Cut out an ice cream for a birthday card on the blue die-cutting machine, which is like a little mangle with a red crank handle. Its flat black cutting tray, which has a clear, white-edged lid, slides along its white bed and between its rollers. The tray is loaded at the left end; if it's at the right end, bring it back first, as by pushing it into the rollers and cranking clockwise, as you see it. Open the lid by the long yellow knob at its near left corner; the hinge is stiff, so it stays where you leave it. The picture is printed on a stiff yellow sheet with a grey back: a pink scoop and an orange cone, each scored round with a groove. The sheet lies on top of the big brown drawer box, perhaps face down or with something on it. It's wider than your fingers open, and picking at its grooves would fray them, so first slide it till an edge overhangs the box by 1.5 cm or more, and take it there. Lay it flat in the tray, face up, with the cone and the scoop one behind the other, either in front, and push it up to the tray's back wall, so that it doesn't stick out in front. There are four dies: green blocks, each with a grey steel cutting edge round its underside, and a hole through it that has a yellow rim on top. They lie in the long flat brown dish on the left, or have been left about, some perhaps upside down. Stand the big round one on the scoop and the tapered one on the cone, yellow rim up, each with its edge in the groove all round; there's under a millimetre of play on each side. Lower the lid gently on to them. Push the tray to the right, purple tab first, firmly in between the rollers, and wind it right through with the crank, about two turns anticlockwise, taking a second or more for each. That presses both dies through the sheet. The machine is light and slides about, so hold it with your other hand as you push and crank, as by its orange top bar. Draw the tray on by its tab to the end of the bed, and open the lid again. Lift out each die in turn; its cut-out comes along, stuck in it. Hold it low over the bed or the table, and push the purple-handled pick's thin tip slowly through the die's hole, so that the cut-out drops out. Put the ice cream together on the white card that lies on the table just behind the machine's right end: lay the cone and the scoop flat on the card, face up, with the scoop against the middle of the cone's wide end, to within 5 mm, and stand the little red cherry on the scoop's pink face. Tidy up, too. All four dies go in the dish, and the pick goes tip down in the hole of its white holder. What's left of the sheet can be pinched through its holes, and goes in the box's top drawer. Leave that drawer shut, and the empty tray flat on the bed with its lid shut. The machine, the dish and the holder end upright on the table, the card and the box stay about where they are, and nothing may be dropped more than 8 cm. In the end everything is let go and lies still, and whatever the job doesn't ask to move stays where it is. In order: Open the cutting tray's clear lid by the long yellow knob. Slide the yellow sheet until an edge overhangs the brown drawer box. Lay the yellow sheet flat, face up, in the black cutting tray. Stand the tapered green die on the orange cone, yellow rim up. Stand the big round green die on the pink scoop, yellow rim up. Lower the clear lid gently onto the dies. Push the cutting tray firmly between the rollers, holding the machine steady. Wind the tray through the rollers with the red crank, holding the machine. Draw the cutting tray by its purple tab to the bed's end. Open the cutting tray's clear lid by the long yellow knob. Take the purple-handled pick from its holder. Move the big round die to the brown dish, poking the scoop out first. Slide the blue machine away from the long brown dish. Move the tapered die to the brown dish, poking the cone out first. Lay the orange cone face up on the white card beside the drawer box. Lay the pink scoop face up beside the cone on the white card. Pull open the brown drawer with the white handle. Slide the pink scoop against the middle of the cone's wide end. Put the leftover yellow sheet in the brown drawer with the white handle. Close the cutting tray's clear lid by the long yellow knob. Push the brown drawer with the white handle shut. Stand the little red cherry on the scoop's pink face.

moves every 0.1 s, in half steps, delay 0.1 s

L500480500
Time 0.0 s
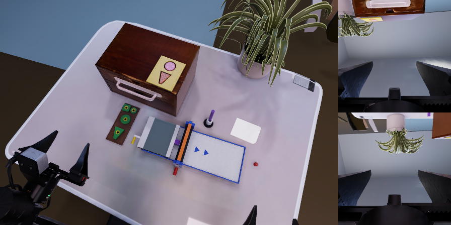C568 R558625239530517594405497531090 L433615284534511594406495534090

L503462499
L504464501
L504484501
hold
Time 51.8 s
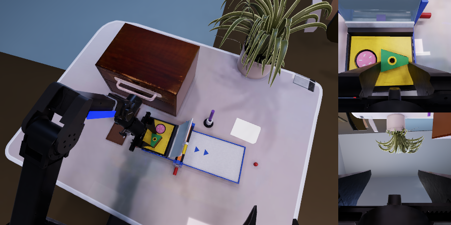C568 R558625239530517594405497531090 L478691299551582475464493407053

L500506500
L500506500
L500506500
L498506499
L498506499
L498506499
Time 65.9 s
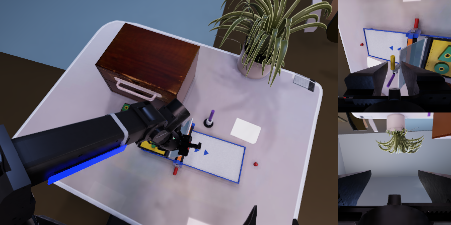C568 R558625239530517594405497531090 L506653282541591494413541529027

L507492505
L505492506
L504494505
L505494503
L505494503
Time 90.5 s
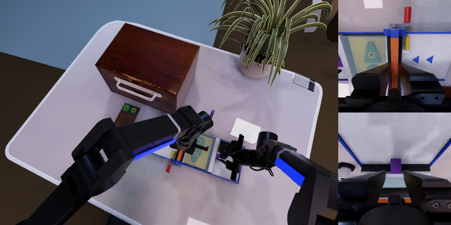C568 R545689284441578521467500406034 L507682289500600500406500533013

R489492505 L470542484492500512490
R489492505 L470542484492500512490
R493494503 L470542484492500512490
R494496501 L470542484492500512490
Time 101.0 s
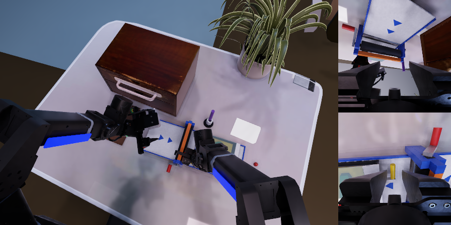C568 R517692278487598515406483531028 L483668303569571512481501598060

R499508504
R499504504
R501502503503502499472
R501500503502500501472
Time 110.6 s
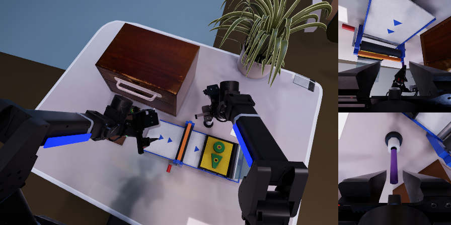C568 R538679326492593536402500479027 L483668303569571512481501598060

R502498501500500500484
R502498501500500500485
R502498501500500500488
R500498500500500500491
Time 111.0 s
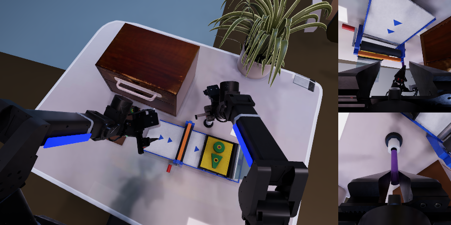C568 R539679326492593537402500479013 L483668303569571512481501598060

R500500500500500500495
R499500502500500500495
R499494502500500500495 L500482500
R500488500 L500464500
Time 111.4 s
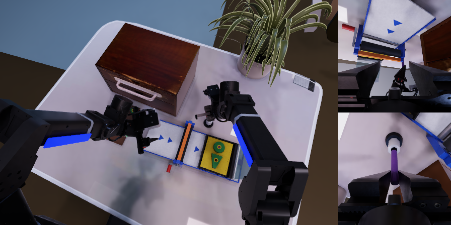C568 R539679326492593536402500479012 L483667303569571512481501598060

R500478500 L503464499
R500466500 L505478496
R499454502 L505492496
R499448502 L508496496499502502500
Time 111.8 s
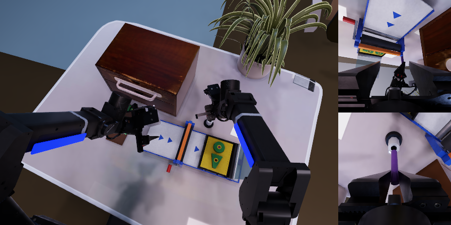C568 R539676325492593536402500479012 L484662303569571513482500598060

R499446502 L533506494500508500500
R497444501 L560514490500514500500
R497454501 L554518488499512502500
R500450493 L551522489499512502500
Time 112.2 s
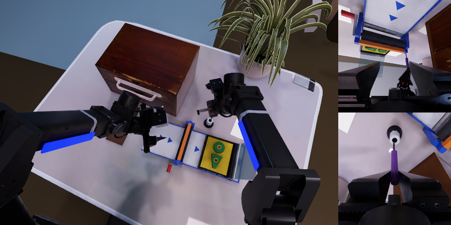C568 R539666326492593536402500479012 L494662301571570507490500599060

R503440485 L557526491501512503500
R505430482 L567530487501514503500
R506452487 L544522489501510503500
R509456480 L542522492498510503500
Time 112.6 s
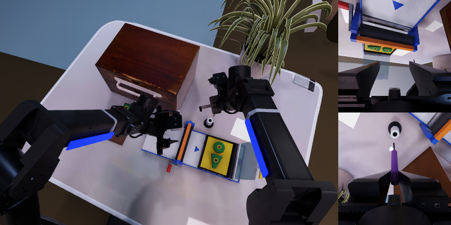C568 R540655324493592538402501479012 L505666299571570501498500600060

R510446471 L553526493499512504500
R511426469 L568530486501516503500
R508444481 L545524484499512502500
R506458480 L541524489498510503500
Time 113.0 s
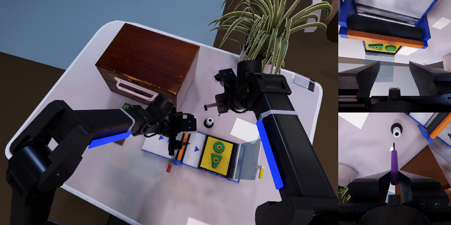C568 R542646320493592537402501480012 L515669298571570496506500600060

R505460475 L554526491499512502500
R506444473 L569532484499516502500
R504456483 L544526482498512503500
R502472487 L541524487498512503500
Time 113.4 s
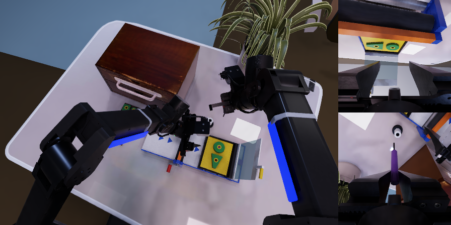C568 R544638317493593537402501480012 L526672296571570490514500599060

R501476488 L554526488501514503500
R502468489 L563532485501516503500
R502470494 L541528479498512503500
R498482496 L535526485497510505500
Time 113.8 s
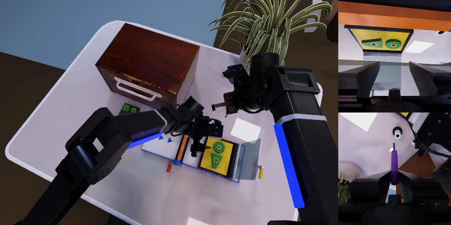C568 R545634315493593536402501480012 L538676293569570484523499597060

R497492498 L536524490498510503500
R496494499 L534524492498510503500
R497494498 L527524485498510503500
R497492498 L516526487496508502500
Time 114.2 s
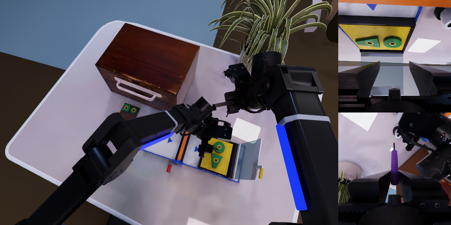C568 R545633315493593536402501480012 L544678294568571481528499596060

R498494499 L510528492
R498498499 L505528493
L503526492
L500524493
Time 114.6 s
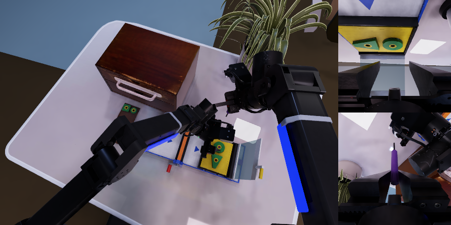C568 R544632315492593537402500479012 L546681293568571479530500596060

L499526494
L499526497
L499522497
L499516497
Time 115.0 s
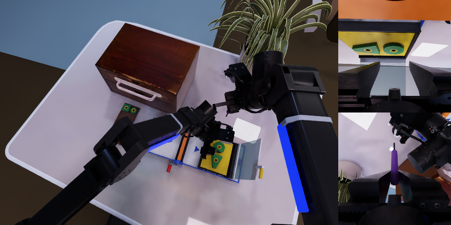C568 R544632314492593537402500479012 L546684293567571479530501595060

L499510497
L499510497
L501510496
L499510497
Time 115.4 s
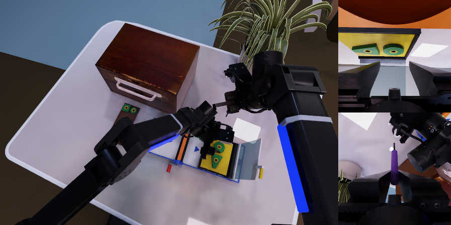C568 R544632314492593537402500479012 L546685293567571479530500595060

L499508497
L499504497
hold
hold
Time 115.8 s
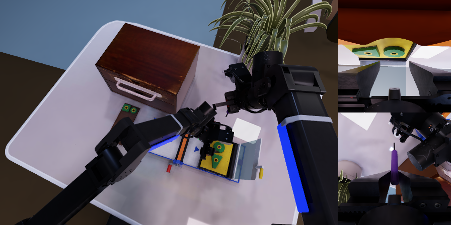C568 R544632314492593537402500479012 L546686293567571478530501595060

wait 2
L499514502
L498524506
L497530505
L498528506
L501518506
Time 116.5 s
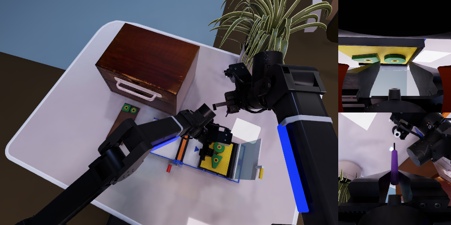C568 R544632314492593537402500479012 L546690292567571478530502595060

L501512506
L499508504
L497508508
L497508508
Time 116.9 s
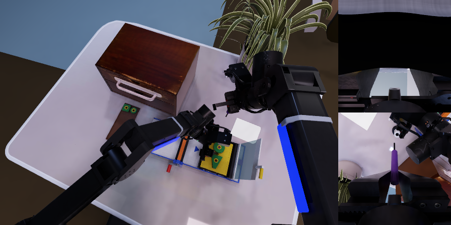C568 R544632314492593537402500479012 L546692292568570477531502595060

L495508507
L494508508505498503492
L494508508505498503492
L494508505502498504484
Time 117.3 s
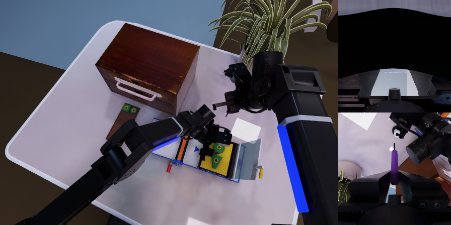C568 R544632314492593537402500479012 L547692293568570478531500595053

L493506503501498503484
L493506503501498503484
L495506504501498503484
L496506502501498503492
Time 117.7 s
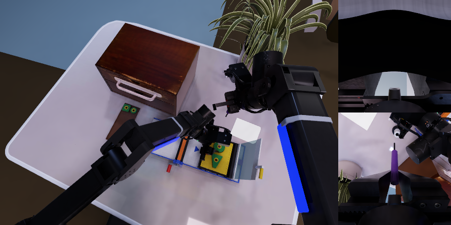C568 R544632314492593537402500479012 L547692293568570478531500595045

L496504502501498503492
L498504503501498503492
L496504502
L498504503
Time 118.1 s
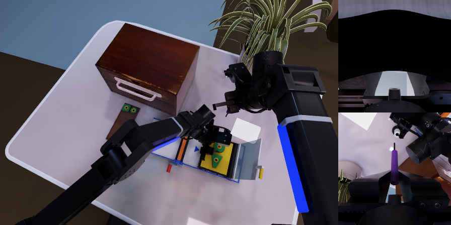C568 R544632314492593537402500479012 L547692293568570478531500595045

L499504502
L499504502
hold
hold
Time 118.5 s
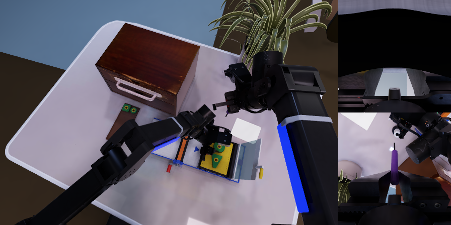C568 R544632314492593537402500479012 L547692293568570478531500595045

L499498502
L499494502
L498488499
L498480499
L501458498
L505436496
R500482500 L502424497497504493490
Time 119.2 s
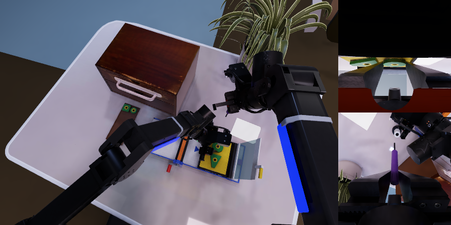C568 R544632314492593537402500479012 L544690293564575480529501596045

R500462500 L501420498498504489490
R497464501 L474426499497502486490
R495486497 L451430498497498486490
R495502497 L428430495498496484490
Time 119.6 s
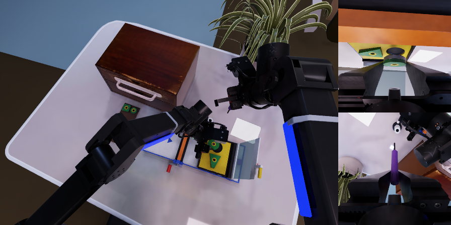C568 R544626315492592538402500479013 L537684294563576482525502597045

L418430493500494483490
R481512499505486503490 L412438484501496481490
R462522499509472508490 L412444476501496481490
R428542499517452514490 L413450475501496481490
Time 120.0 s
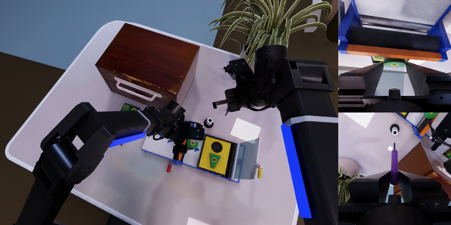C568 R542628313489592537403498475013 L516677292564576487517502598045

R406554499525440517490 L398462483502492487490
R393562500528434519490 L399486513501488491490
R392560502528432519490 L407510531499488497490
R395558501530432520490 L428530563501492498490
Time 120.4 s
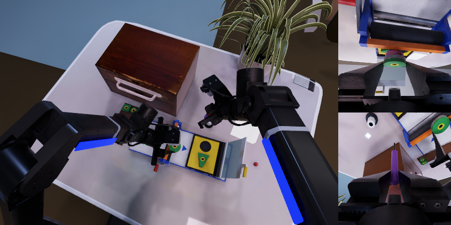C568 R525640311465586538419492442013 L498673290570571491511501599045

R396562497528432519490 L446540587502494497490
R395568491526432518490 L460546598505494496490
R396566490525432520490 L455564595504490505490
R414566495520450516490 L454574568502488516490
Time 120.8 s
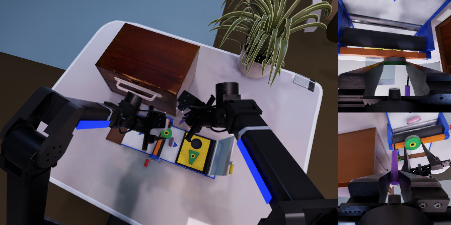C568 R505652310440574530450495413013 L493676305578563491511500599045

R435566499514466512490 L446584548502484528490
R449550497505480511490 L445598538507480536490
R453538490499488512490 L445606535511478541490
R463524487496492509490 L445604535510476546490
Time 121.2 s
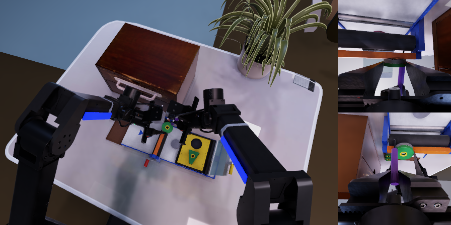C568 R498663312433569528466504406013 L494676309584552486517501599046

R466520482494492508490 L442602535509474550490
R469520479493492507490 L439600533510472553490
R470520477491492506490 L437598532510472553490
R468520476491492506490 L436596534509472554490
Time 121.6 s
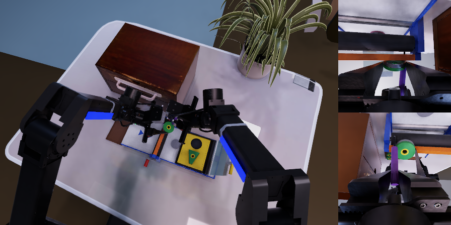C568 R498663313433568528466505406013 L495677309585550485517500599045

R468518476491492506490 L436596534509472554490
R468518476491492506490 L434598533509472554490
R468518476491492506490 L434598533509472554490
R478514483494494505490 L441590530508474549490
R488508489496496502490 L445582528507476546490
R497502498500500500490 L453570523506480541490
R508498506503502499490 L460560519505484532490
R517480500 L467552514504486527490
R528462495 L474540509501490520490
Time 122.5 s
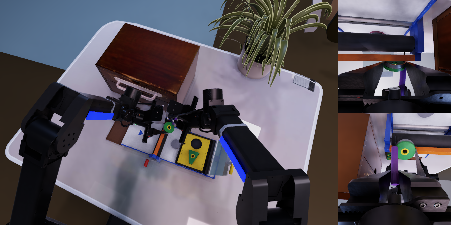C568 R498663313433568529466506406013 L495677309585550485517499598045

R540446491 L481532506500492514490
R544440489 L484524502498494511490
R527462489 L484524502498494511490
R528462490 L488520499499496509490
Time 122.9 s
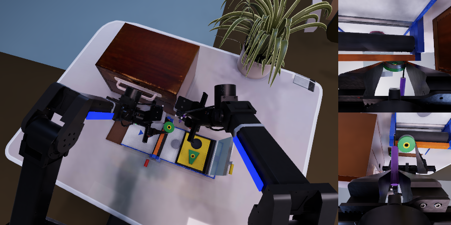C568 R506652312434569531464507407013 L495677309585550485518499598045

R538454490 L492514497498498506490
R548442489 L493510495498498503490
R556440492 L494508491
R554444488 L493504488
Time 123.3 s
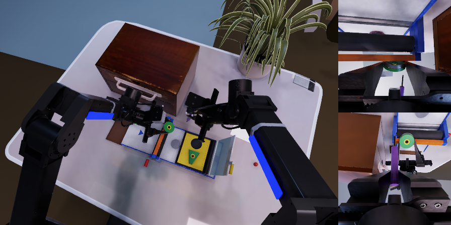C568 R513645311434569530464507407013 L495677309586549485517499598045

R548448487 L493500486
R553452486498502503490 L494496481
R556454485495506504490 L495490479
R552460487495506504490 L496486481
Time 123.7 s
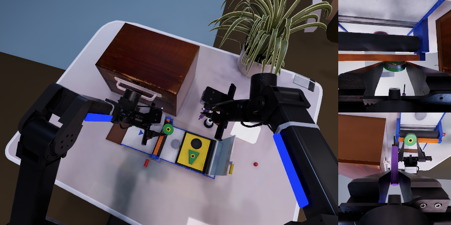C568 R523636309434569531463506407013 L494677307585551486517500599045

R548468489497506505490 L498482484
R540476488497506505490 L501480488
R533480491497506505490 L503478488
R526480494497506505490 L505476489
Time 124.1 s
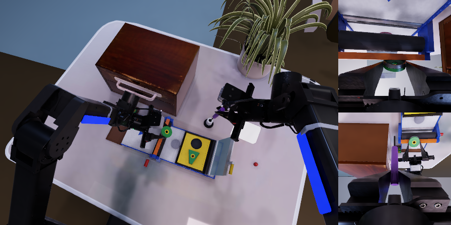C568 R534631307435569533458503410013 L492677304583554487515501599045

R521482495498504506490 L507476490499504494490
R511488495 L507476493500504493490
R508488496 L507476493498504492490
R509488497501502503490 L508474491498504492490
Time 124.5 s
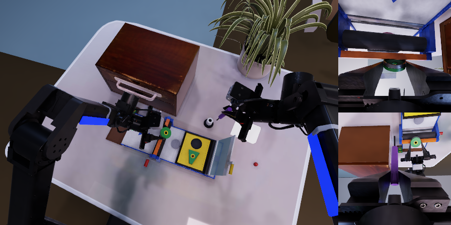C568 R537629307435569533456502410013 L492676303583555487515501599045

R511486498 L508472491498504492490
R516488498498504503490 L508472491501504491490
R515490496497504505490 L510470492501504491490
R509494497 L512470493501506491490
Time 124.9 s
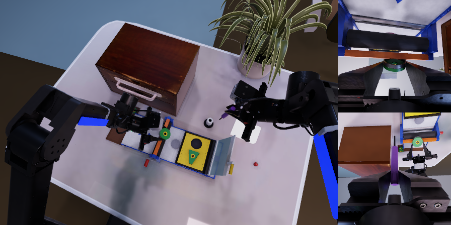C568 R539627306436568535454502411013 L491676302582555487514502599045

R504498498 L512472496501506488490
L512472496501506488490
L515472496501506488490
L515472496501506488490
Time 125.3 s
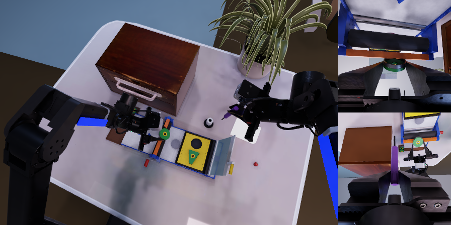C568 R540627306436568535453501412013 L491676302582556487514503599045

L512474496501506488490
L509480497501504491490
L506488499
L503494499
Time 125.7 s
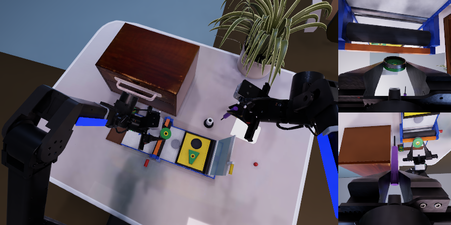C568 R540627306435568534453500412013 L492673302584552486516502599045

hold
hold
hold
L489488502
L477476501
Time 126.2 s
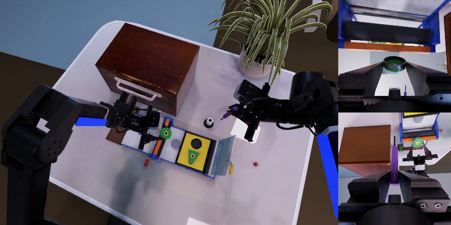C568 R540627306435568534453500412013 L492672302584552485516502599045

L456466511500496500490
L439466522500490500490
L452478518498492499490
L452490518498490499490
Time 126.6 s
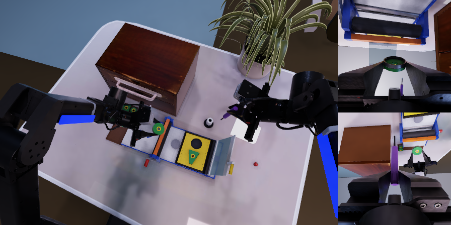C568 R540627306435568534453500412013 L484666305585551489512501599045

L444496522498490499490
L447494524500490500490
L446510526500488500490
L444526525501488498490
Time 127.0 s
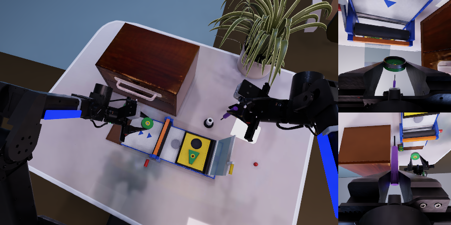C568 R540627306435568534453500412013 L473665311586550496504501600045

L449532521499490497490
L444538525500490500490
L446538526501490498490
L450536524501490498490
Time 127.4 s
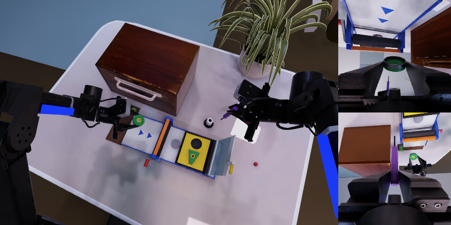C568 R540627306435568534453500412013 L463671316587550503496501600045

L447538524501490498490
L445538528501490498490
L448536523499490497490
L448538523499490497490
